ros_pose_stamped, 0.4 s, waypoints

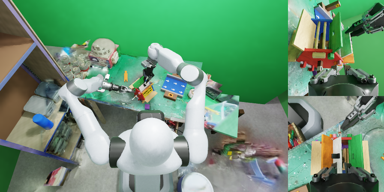R 567 -6 193, -17 21 -96, 71 70 3, 20. L 498 85 165, -9 -95 -30, -27 -26 92, 18. Camera -128 30 1247, 48 -2 -88, -2 -100 1
right_pose: {position: {x: 0.5668, y: -0.0060, z: 0.1928}, orientation: {x: -0.381, y: -0.915, z: -0.066, w: 0.120}}
right_gripper: {position: 0.0197}
left_pose: {position: {x: 0.4980, y: 0.0848, z: 0.1649}, orientation: {x: 0.794, y: -0.138, z: 0.046, w: 0.591}}
left_gripper: {position: 0.0182}

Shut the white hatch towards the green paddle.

right_pose: {position: {x: 0.5759, y: 0.0042, z: 0.1878}, orientation: {x: -0.379, y: -0.915, z: -0.072, w: 0.117}}
right_gripper: {position: 0.0191}
left_pose: {position: {x: 0.4991, y: 0.0913, z: 0.1650}, orientation: {x: 0.796, y: -0.137, z: 0.047, w: 0.588}}
left_gripper: {position: 0.0177}
